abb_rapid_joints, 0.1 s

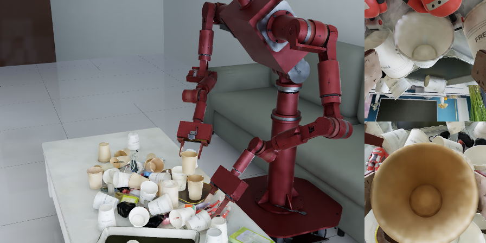R joints -40 103 42 -69 2 40 -6, 360 128 201, 45 57 -69, 80 -60 2, 72. L joints 39 61 -15 -80 28 53 76, 357 368 93, 64 8 -76, -17 99 -4, 74. Camera 964 1673 955, -33 -88 -34, -94 35 0
T_ROB_R: MoveAbsJ [-39.9,103.4,42.2,-69.3,1.8,39.6,-5.9], vmax, fine, tool0;
T_ROB_R: g_MoveTo 71.6;
T_ROB_L: MoveAbsJ [39.1,60.9,-15.3,-80.2,28.1,53.5,75.9], vmax, fine, tool0;
T_ROB_L: g_MoveTo 73.6;

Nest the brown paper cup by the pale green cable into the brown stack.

T_ROB_R: MoveAbsJ [-40.3,106.0,41.2,-66.8,1.0,41.4,-6.3], vmax, fine, tool0;
T_ROB_R: g_MoveTo 70.3;
T_ROB_L: MoveAbsJ [39.5,60.2,-15.5,-80.1,28.8,52.3,75.0], vmax, fine, tool0;
T_ROB_L: g_MoveTo 74.0;
